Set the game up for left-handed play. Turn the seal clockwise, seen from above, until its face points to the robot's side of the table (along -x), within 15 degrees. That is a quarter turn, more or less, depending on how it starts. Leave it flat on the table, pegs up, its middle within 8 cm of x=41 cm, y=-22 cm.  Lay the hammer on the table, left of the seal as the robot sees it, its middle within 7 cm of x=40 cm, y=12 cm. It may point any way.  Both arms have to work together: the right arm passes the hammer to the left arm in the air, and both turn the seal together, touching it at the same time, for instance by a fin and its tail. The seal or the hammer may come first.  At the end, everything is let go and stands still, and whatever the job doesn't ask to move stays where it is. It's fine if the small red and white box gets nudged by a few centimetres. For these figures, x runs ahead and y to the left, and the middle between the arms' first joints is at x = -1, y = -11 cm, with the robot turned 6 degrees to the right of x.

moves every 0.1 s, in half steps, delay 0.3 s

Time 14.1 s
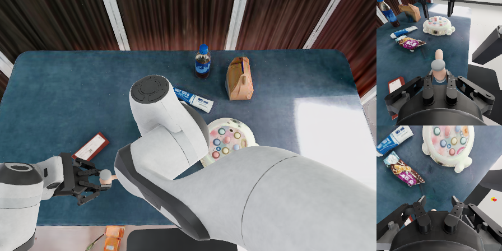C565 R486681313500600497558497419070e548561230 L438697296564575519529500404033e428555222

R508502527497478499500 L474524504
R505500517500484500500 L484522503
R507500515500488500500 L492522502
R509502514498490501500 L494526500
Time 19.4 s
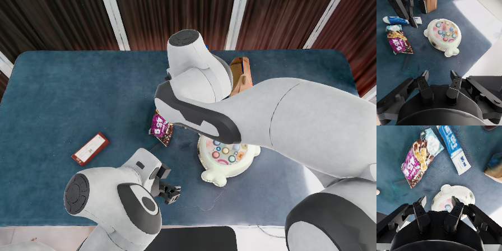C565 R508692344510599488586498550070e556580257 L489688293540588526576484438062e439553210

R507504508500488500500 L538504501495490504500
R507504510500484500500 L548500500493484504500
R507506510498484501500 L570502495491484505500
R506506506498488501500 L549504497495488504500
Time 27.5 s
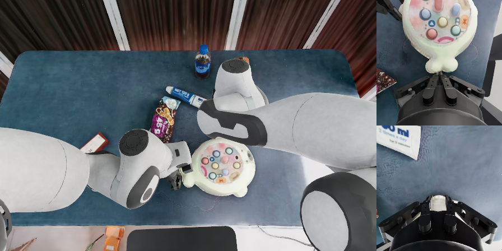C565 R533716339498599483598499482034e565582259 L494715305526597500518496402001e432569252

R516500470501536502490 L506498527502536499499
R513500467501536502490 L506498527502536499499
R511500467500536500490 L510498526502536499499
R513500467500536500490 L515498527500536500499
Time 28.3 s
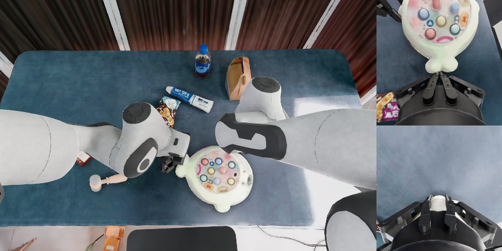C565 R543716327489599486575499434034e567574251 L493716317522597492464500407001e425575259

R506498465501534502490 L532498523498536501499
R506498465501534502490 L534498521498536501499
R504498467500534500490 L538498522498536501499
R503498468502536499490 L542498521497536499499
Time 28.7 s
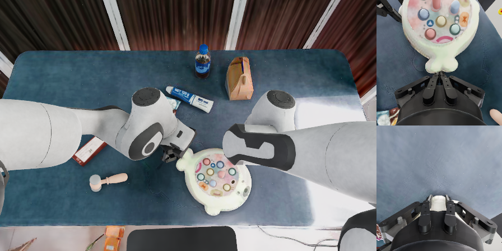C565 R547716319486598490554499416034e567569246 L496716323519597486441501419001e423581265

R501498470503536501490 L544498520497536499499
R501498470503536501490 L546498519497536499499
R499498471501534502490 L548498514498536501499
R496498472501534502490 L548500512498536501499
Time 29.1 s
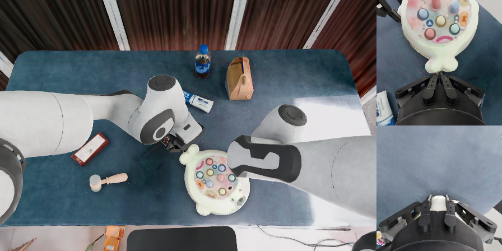C565 R550716311484599494530499404034e567566241 L503716329515597482421501438001e426588270

R494498473501534502490 L551498509498536501499
R491498471502536499490 L552498507496536499499
R490498486502520499490 L535498499496520499499
R488498489503516501490 L530498495498518501499
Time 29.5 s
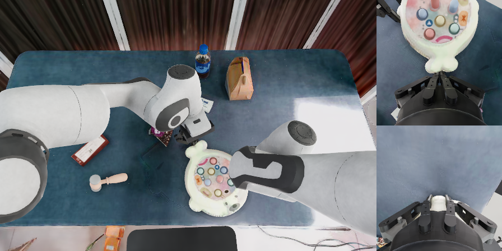C565 R552716304483598498503499400033e566563237 L511716334509597479408501462001e431594274

R486498490501520502490 L530498497499522498499
R491498486501522502490 L539498496498522501499
R492498494500510500490 L527500492496512501499
R489498499503508501490 L520498492498510501499
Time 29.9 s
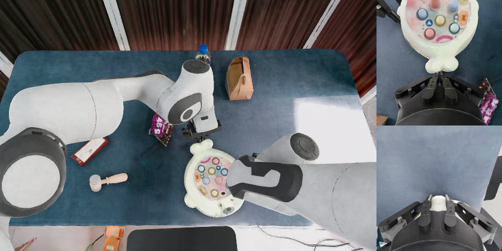C565 R552716300483598502486499401033e564562234 L516716336506597478402501478001e435598277

R489498497503510501490 L520498492497512499499
R489498493502512499490 L525498492497514499499
R490498495500510500490 L522500491498512501499
R488498495501510502490 L523498493498512501499e523504499
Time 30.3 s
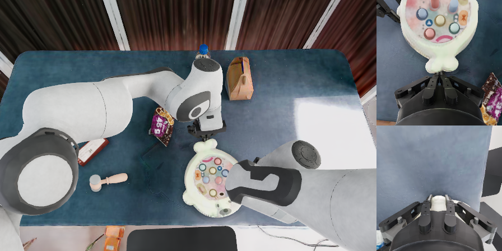C565 R552716297483598504476500403033e563561233 L519716336503597477401500487001e439601278

R490498495501510502490 L521498493498512501499
R491498499500506500490 L518498490496506499499
R493498504 L510498491
R492498507 L506498492
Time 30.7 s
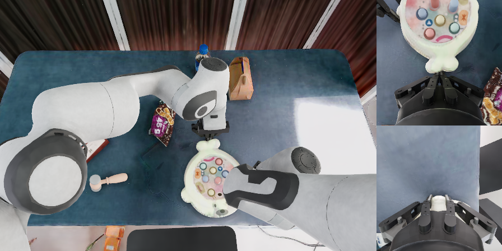C565 R551716295483598505468499405033e563560232 L523716337501597477400500496001e441602278

R492498507 L508496491
R494498506 L508498491
R494498506 L508498491
R494498506 L508498491
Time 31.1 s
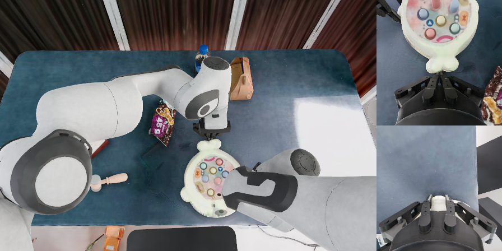C565 R551716294484599505467499405033e562560232 L523716337501597476400500496001e442603278

R494498506 L508498491
R495498506503498501529 L506498494
R495498506503498501529 L508498498
R499498503503500501529 L506498505
R503500497500502500521 L501498510
R508498491500500500512 L497496516
R510494491 L497492518
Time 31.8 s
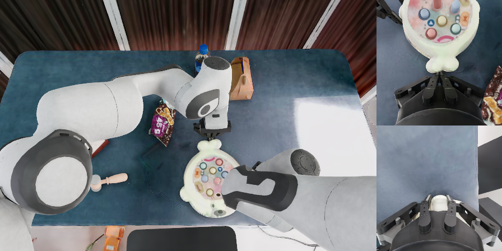C565 R550715295483598506468500405050e562560231 L524716337501597476400500496001e443603279

R514476491 L498478515
R512464492 L500464515
R514440491 L501440510
R514426490 L500422508
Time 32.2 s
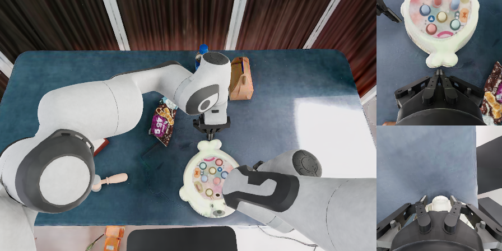C565 R552714294483598506468500405062e561559227 L523714341502597476400501496001e443604279

R515418489 L498416507
R514420490 L496420508
R512446490 L497446505
R510466493 L500464500
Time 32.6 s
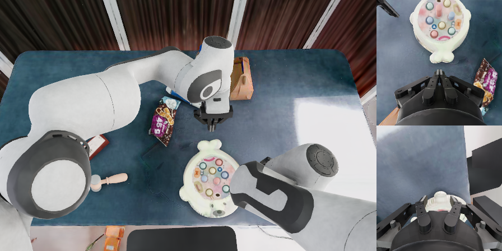C565 R554699294483598506468500405062e557554213 L523699343501597476400500496001e443600277

R506492494 L501488497e508488493
R505500496 L501496497
R503502497
R503502497
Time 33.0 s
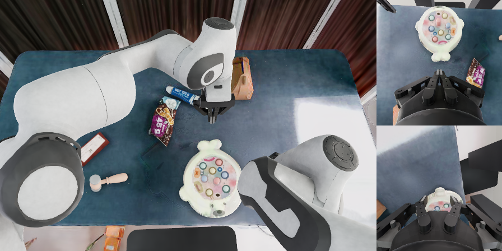C565 R555690293483598506468500405062e553552202 L523690344501597475400501496001e444596275

R503502497
R504502499
hold
hold
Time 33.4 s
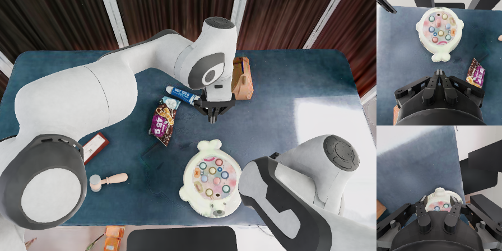C565 R555690292483598506468500405062e553552202 L523691344501597475400500496001e444596275

hold
hold
L499500498500502500540
L499500498500502500540
L499500498501500502540
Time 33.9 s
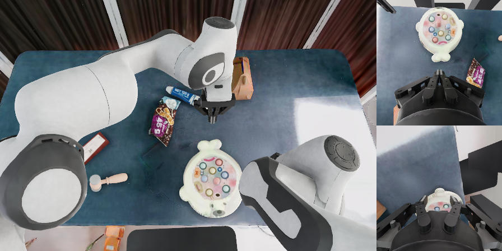C565 R555690292483598506468500405062e553552202 L523690344501597475400500496001e444595275

L498500501501500502540
L498500501500500500540
L498500501500500500532
L500500500500500500524
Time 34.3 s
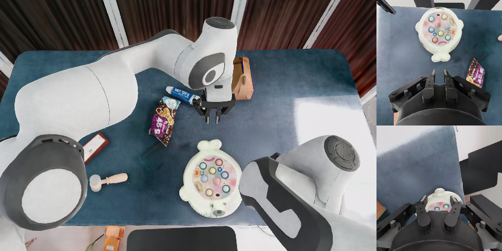C565 R555691292483598506468500405062e553552202 L523690344501597475400500497030e445595275

L502500499500500500515
L502500499500500500507
hold
hold
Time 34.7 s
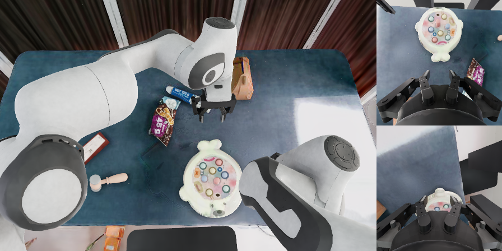C565 R555691292483598506468500405062e553552202 L523690344501597475400500497062e445595274

hold
hold
hold
hold
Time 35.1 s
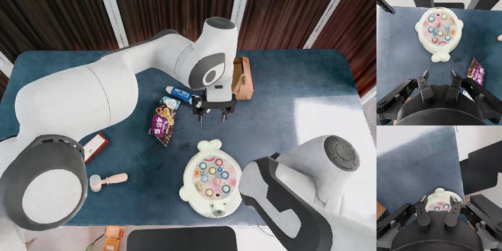C565 R555691292483598506468500405062e553552202 L523690344501597475400500497062e445595274

hold
hold
hold
hold
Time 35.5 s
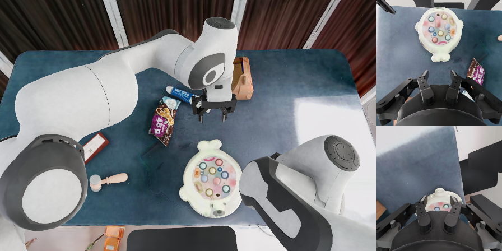C565 R555691292483598506468500405062e553552202 L523690344501597475400500497062e445595275

hold
hold
hold
hold
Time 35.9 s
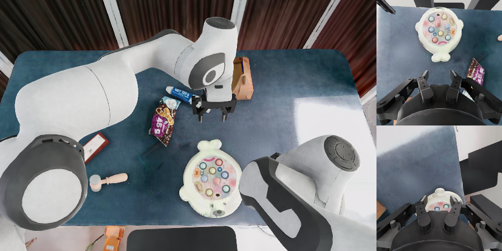C565 R555691292483598506468500405062e553552202 L523690344501597475400500497062e445595275

done
